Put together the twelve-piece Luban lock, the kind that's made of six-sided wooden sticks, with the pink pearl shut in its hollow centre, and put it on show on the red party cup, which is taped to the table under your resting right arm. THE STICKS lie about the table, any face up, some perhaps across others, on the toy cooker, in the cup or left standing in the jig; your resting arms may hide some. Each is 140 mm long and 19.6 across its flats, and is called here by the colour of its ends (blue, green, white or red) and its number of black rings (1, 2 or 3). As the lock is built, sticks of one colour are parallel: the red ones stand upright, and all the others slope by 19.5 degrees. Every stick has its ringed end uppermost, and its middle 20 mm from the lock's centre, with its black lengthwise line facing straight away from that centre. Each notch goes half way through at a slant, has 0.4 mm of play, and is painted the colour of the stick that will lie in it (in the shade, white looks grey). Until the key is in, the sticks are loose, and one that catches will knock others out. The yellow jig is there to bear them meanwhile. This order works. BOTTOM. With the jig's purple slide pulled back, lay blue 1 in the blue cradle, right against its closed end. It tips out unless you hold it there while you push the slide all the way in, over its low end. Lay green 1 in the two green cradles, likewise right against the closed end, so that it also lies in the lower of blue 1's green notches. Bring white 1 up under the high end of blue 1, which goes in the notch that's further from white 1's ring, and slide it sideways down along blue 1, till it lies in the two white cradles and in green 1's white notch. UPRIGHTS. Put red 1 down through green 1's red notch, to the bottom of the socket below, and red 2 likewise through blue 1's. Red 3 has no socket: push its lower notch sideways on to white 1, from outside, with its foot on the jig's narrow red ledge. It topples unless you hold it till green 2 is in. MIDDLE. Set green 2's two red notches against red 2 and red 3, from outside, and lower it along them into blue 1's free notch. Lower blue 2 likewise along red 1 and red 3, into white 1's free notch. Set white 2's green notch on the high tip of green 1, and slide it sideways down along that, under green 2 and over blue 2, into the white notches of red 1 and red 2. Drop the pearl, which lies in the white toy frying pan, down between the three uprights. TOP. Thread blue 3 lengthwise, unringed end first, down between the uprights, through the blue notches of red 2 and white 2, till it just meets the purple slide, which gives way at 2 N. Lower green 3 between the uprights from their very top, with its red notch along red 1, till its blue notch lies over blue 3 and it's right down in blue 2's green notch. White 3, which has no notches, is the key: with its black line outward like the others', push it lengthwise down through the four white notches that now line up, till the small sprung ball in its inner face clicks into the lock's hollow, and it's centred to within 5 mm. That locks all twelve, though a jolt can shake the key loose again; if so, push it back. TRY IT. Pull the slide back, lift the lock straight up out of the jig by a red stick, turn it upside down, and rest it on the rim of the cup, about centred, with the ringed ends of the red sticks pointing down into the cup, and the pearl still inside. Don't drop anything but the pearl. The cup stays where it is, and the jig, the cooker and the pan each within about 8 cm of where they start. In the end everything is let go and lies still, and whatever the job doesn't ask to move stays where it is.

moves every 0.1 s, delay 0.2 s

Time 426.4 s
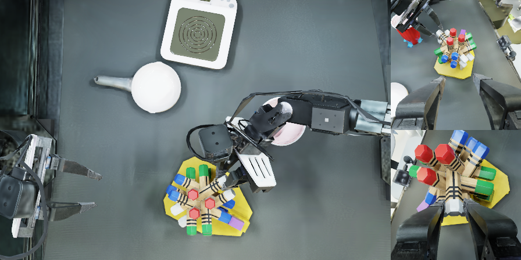C585 R500686233450564441467549581022 L450654232583553483480500402035

R498500499
hold
hold
hold
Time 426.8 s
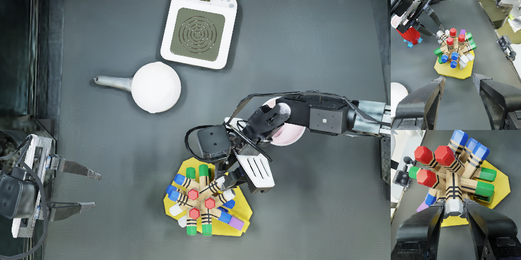C585 R500686233450564441467549581022 L450654232583553483480500402035

hold
R500500500500500500517
R500500501500500499517
R500500500500500499514
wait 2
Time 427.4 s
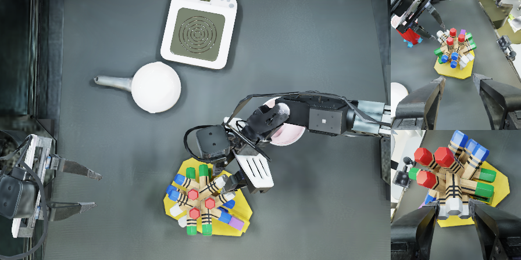C585 R499686233450564441468549581037 L450654232583553483480500402035

hold
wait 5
R500500500500500500474
R500500500500500500474
R500501499500500500485
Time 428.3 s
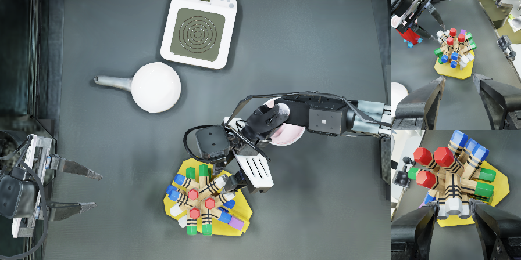C585 R499686233451564442468549581032 L450654232583553483480500402035

R500500500500500500491
R500500500500500500491
R500501500500500500491
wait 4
R499499500
R499499499
R497498499500499501490
R497497499
R497497500
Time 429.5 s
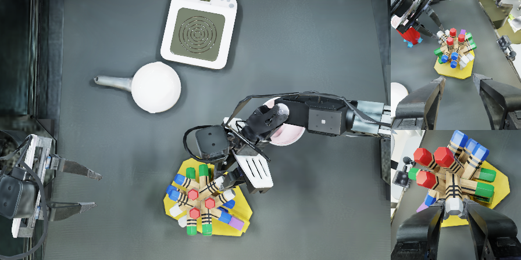C585 R499686233451564441468549581022 L450654232583553483480500402035

R498497500
R499497499
R498497500
R498497500
